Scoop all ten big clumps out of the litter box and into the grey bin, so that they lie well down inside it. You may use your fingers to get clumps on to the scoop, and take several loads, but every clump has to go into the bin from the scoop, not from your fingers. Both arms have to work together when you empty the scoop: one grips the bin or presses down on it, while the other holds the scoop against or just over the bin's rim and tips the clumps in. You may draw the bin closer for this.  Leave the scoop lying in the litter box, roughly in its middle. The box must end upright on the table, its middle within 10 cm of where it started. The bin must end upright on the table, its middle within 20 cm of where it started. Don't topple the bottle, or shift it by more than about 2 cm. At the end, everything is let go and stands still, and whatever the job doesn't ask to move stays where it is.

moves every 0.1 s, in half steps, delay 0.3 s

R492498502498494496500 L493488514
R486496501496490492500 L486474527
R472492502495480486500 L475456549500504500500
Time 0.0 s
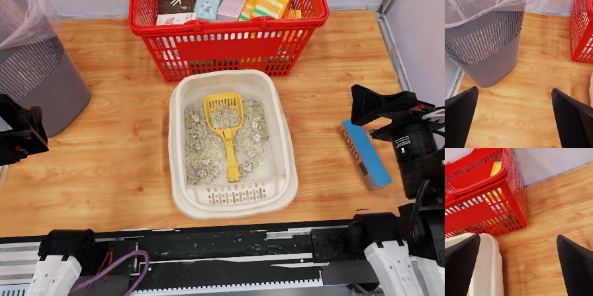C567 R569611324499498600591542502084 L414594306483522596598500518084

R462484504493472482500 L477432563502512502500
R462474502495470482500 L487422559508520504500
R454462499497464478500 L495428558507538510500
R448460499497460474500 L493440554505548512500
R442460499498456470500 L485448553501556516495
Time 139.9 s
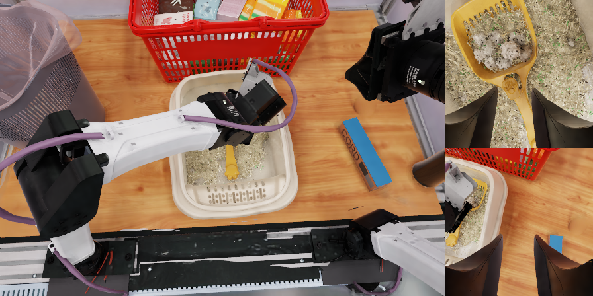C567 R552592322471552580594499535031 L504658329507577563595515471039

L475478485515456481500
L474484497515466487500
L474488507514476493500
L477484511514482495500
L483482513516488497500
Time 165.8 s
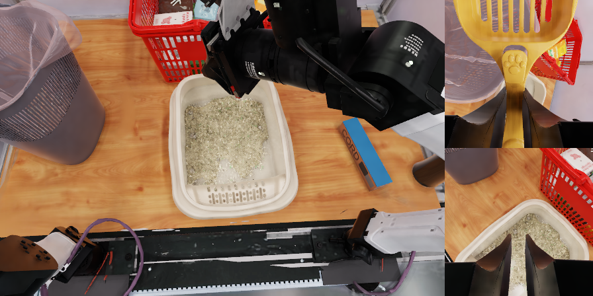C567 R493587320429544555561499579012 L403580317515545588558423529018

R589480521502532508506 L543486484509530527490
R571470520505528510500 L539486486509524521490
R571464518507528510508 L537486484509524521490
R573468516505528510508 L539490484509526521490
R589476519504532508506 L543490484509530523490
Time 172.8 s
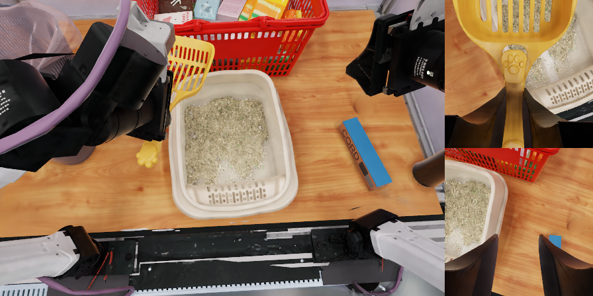C567 R552588322471552580594500534042 L473607309525573563595495469018

L557564519502468506490
L555560517502464502490
L555556517502460500490
L553546519502460498490
L551546523500460498490
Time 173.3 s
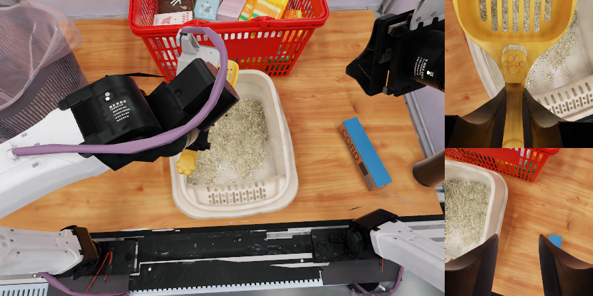C567 R552588322471552580594500534042 L486621310515577562597500476018

L543552522496458500490
L531550518494462502490
L523560517492464506490
L515566519492468506490
L503546516494476506490
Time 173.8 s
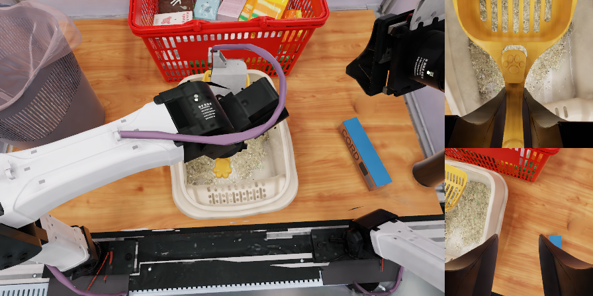C567 R552588322471552580594500534042 L499633312503580560600498496018

L493546524496484506490
L488544533498488504490
L486554539500492502490
L484574537500494506490
L483590519502498508490
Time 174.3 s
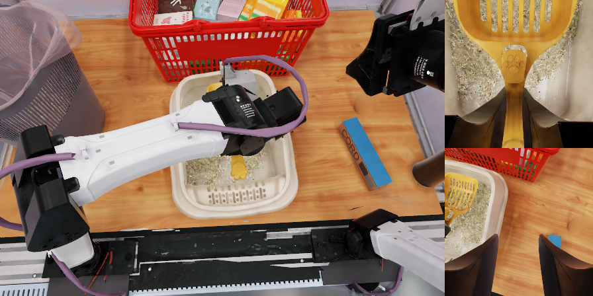C567 R552588322471552580594500534042 L504644315495583555600500509018

L487592509504500508490
L490584505508502508490
L494574506514502507490
L494564506520502507490
L490558507524500509490
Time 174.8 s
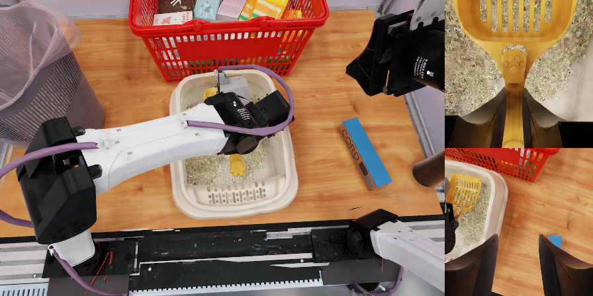C567 R552588322471552580594500534042 L503657319494583555599498514018

L492554506525500511490
L494550508527498512490
L488542507525498511490
L485534509524496509490
L483518509518496509490
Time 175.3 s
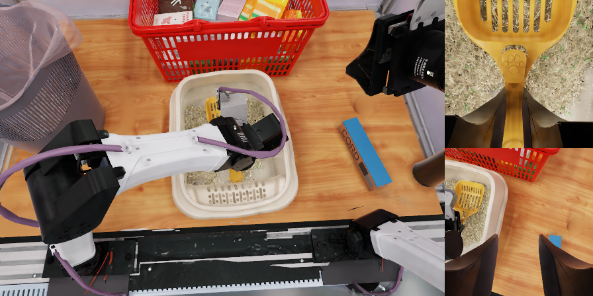C567 R552588322471552580594500534042 L503668318494579561599498512018

L483510511514494507490
L482508507510496509490
L478510505507496510490
L474510503507496512520
L474510503507496512520
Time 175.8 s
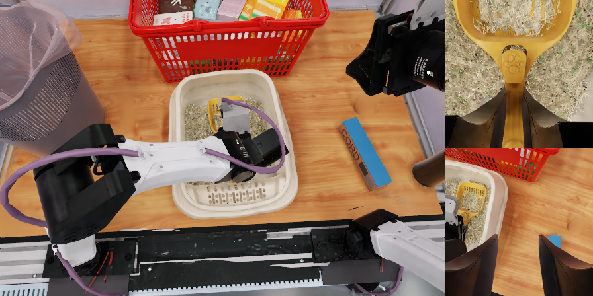C567 R552588322471552580594500534042 L505672319495574567599496512018

L474510501507496514519
L474512501505496514500
L472512498503496514500
L474512499503496514500
L474512499503496514500
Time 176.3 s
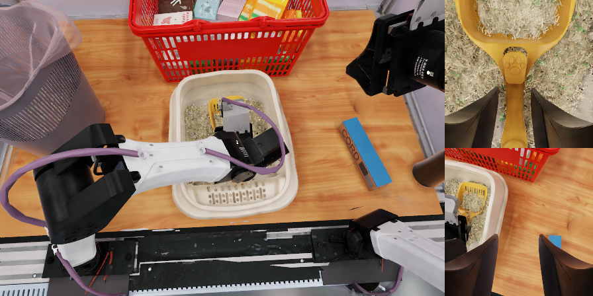C567 R552588322471552580594500534042 L505672320495573568599495512037

L474512499503498514500
L474512499503498514500
L474498499503498514500
L474486501503498514500
L474458505503498514500
L473428509503498514500
L475398511505500510506
L473378511506502508506
L462364502505512510513
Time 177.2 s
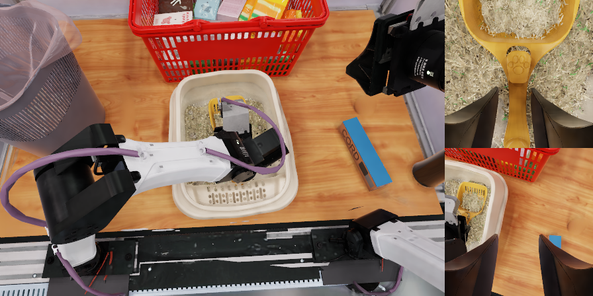C567 R552588322471552580594500534042 L504670320494574567599497512037

L450362497503518512510
L440364493503526516514
L439366489501530516508
L447390489499528516505
L455416489497524516500
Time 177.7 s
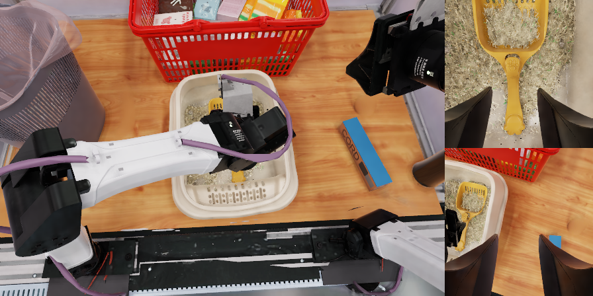C567 R552588322471552580594500534042 L504650320500571570600494507053

L462456492497516516500
L468482492495510516500
L472494492497506514500
L474492497497502512500
L476490499500502508500
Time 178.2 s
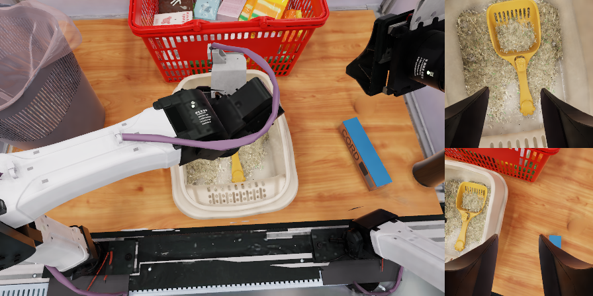C567 R552588322471552580594500534042 L500633319508570571600495494059

L478490499500500508500
L480488501500500506500
L480488501502500506500
L480488501502500506500
L480488501502500506500
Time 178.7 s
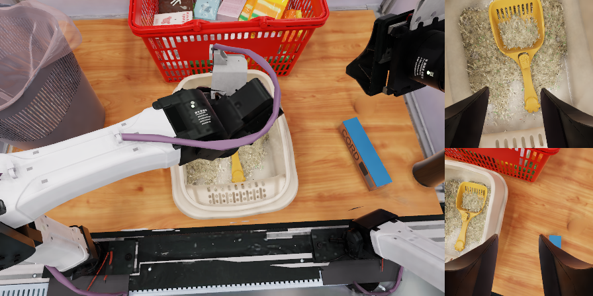C567 R552588322471552580594500534042 L499633319507572569600498492059

L480488501502500506500
L480488501502500506500
L480488501502500506500
L484490501
L488494501
L494498504
L494498504
L494498504
L494498504
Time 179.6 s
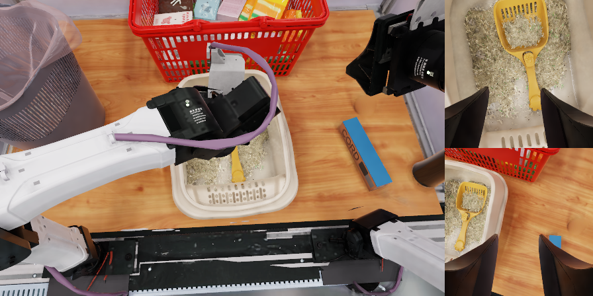C567 R552588322471552580594500534042 L497632318507572569600500491059

L496498504
L496498504
L496498504
L496498504
L496498504
L496498504
L496498504
L498496504
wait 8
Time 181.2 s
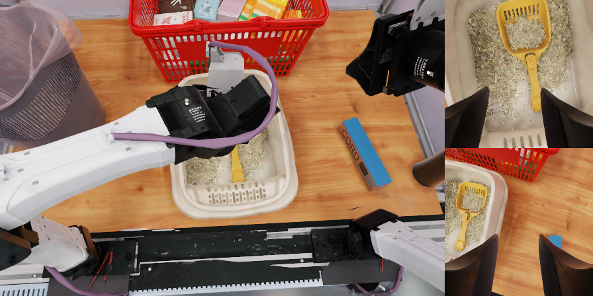C567 R552588322471552580594500534042 L496631319506571570600500492059

done
